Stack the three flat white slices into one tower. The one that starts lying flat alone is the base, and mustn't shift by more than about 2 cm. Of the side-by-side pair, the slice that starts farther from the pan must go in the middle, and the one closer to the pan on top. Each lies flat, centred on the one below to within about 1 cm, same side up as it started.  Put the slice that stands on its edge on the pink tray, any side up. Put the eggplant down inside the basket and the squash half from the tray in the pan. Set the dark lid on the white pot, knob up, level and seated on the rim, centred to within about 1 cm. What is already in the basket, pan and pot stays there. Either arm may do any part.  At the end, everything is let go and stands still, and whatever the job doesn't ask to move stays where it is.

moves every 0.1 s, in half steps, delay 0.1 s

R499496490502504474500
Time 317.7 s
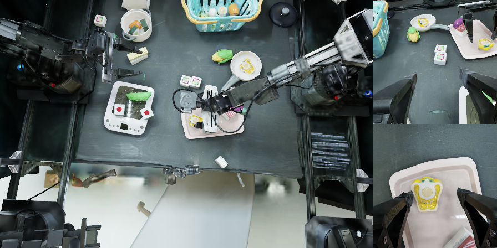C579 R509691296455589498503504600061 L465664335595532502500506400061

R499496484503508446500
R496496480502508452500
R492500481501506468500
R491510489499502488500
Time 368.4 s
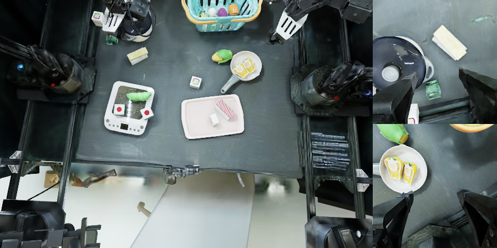C579 R571664360478597515557500582060 L452675367516599494477497403060

L637494425504504496500
L637498425
L639500423502504496500
L639504425
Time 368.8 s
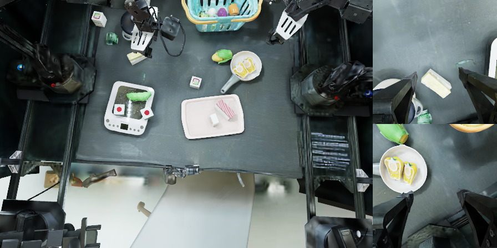C579 R571664360478597515557500582060 L474676352515599493475497403060

L639506427
L638512429502502496500
L636518429
L611528445
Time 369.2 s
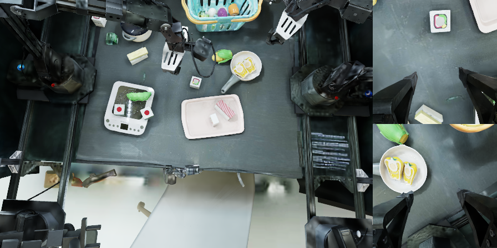C579 R571664360478597515557500582060 L496680339514599493473497404060

L583536463503500494500
L550532484503500494500
L530524497501498492500
L520504504501498492500
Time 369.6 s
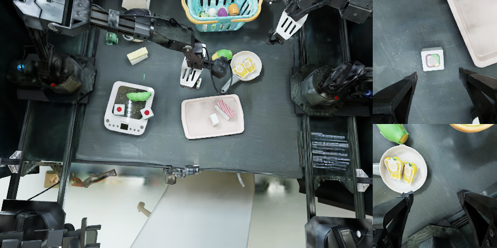C579 R571664360478597515557500582060 L508688331513599493472497404060

L513494507501498494500
L508488505
L508486505
L510484505
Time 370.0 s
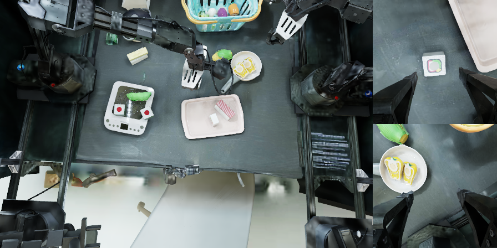C579 R571664360478597515557500582060 L509690331514599493472498404060

L510484505
L510484505
L508486503
L508486503
L506490503
L504490502
L502492502
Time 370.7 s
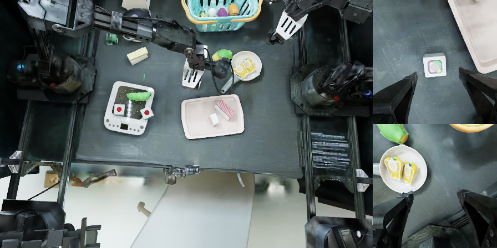C579 R571664360478597515557500582060 L509690331515599493472498404060

L502492502
L500496502
hold
hold
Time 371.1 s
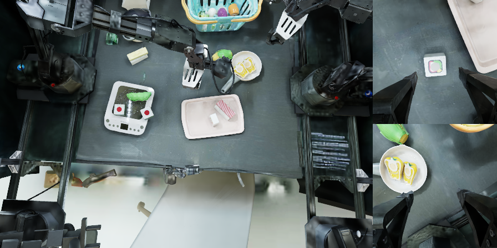C579 R571664360478597515557500582060 L510689332516598493472498404060

hold
L498518502
L498536504500498500500
L496546502
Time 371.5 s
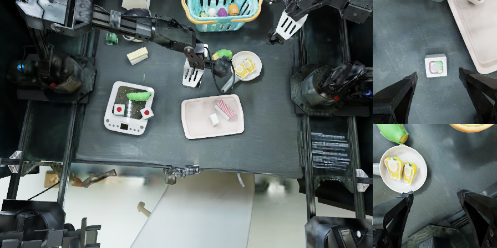C579 R571664360478597515557500582060 L511689332518598494472499404060

L492550501
L490554501499500506500
L488556499499500508500
L486546499501500508500
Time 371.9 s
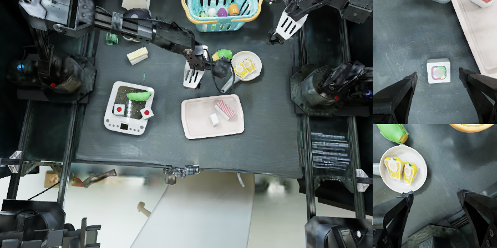C579 R571664360478597515557500582060 L511692332520598494473499404060

L486536499501500508500
L488528497499500506500
L488528497499502506500
L488528497499502506500
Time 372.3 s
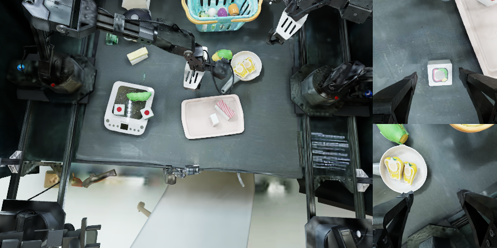C579 R571664360478597515557500582060 L511694333520598494474500403060

L488526497499502506500
L490520497
L492514497
L496506498
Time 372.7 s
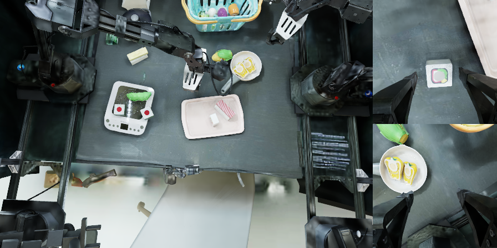C579 R571664360478597515557500582060 L510697333517598494474499404060

hold
hold
L500500500500500500460
L500500500500500500460
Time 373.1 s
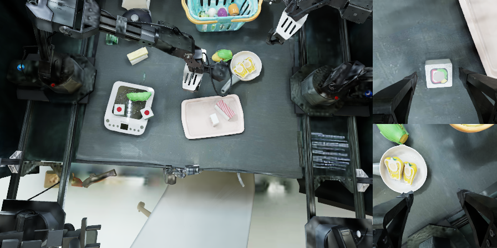C579 R571664360478597515557500582060 L510698333517598494473499404054

L500500500500500500460
L500500500500500500464
L500500500500500500464
L500500500500500500464
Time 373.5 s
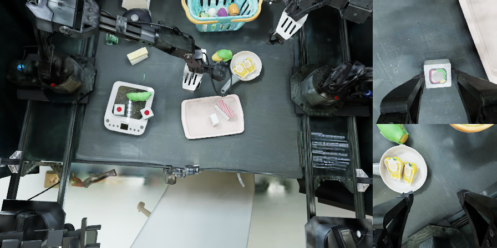C579 R571664360478597515557500582060 L510698333517598494473499404037

L500474500
L500448500
L479428514
L468410527
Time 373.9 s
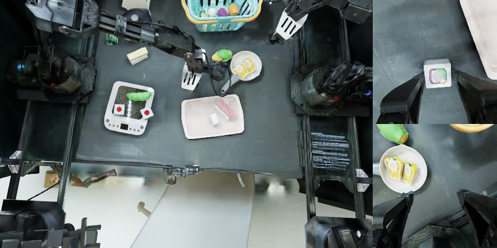C579 R571664360478597515557500582060 L508696332514599494473498404037

L431416554501496494490
L401432574500494496490
L382444584500494498490
L378452586
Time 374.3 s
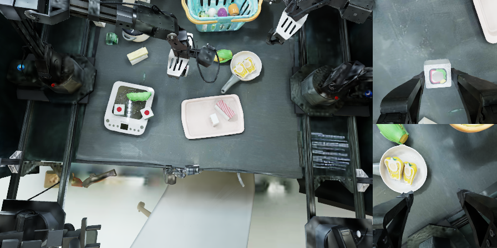C579 R571664360478597515557500582060 L495685341515599494473498404037

L376458584
L375466582500496496490
L375470580500494498490
L375474580500494498490
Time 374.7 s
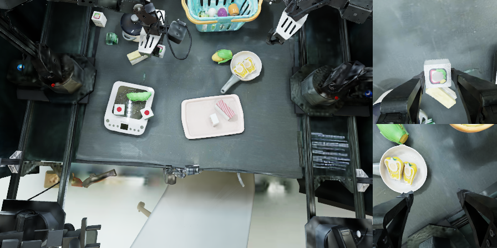C579 R571664360478597515557500582060 L473678356516599495474499403037

L373476580498494500490
L373478580498494500490
L371482579498492500490
L371484577498492500490
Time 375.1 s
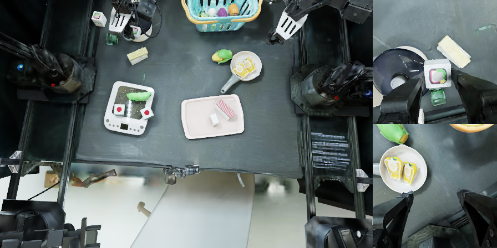C579 R571664360478597515557500582060 L451674371517598495475500403037

L371488575498494500490
L371490577498494500490
L373496576498494500490
L373502576498494500490
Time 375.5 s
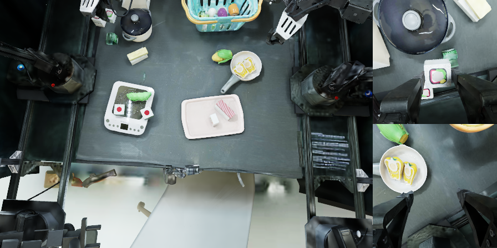C579 R571664360478597515557500582060 L429672386517598496477500403037

L396520563498494500490
L421532552496494500490
L461540531
L487540515
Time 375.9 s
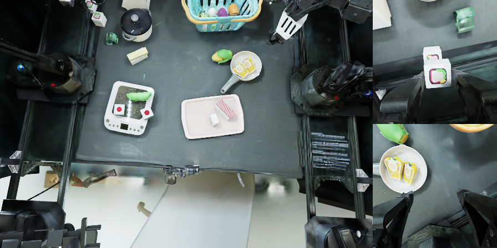C579 R571664360478597515557500582060 L411675396517598497479500402037

L500528504
L502516498
L500510496
L500508496
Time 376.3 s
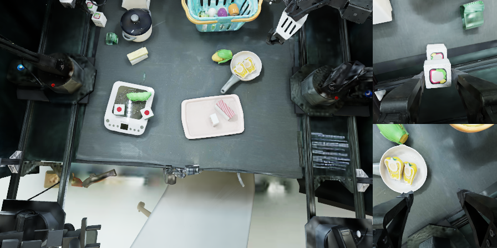C579 R571664360478597515557500582060 L411679398517598497480501402037

L500506496
L502506496
L500506496
hold
hold
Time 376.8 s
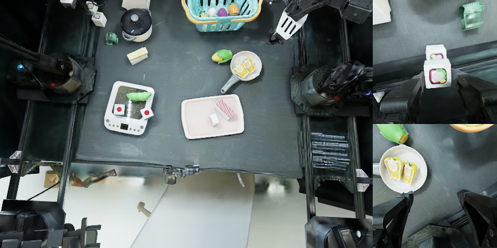C579 R571664360478597515557500582060 L411679397517598496480500402037

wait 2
L504510498
L510520499
L510524499
L508524499
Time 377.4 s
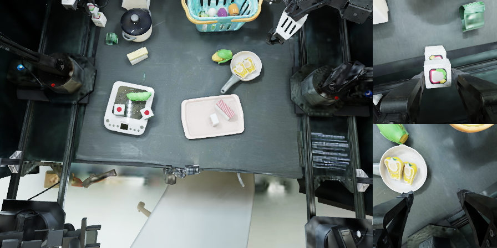C579 R571664360478597515557500582060 L411682397517598496480499402037

L506524499
L504524500
L504516498
L504508498
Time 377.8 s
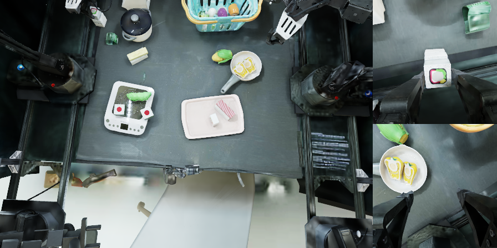C579 R571664360478597515557500582060 L411686397517598496481499402037

hold
hold
hold
hold
L502500500502502500517
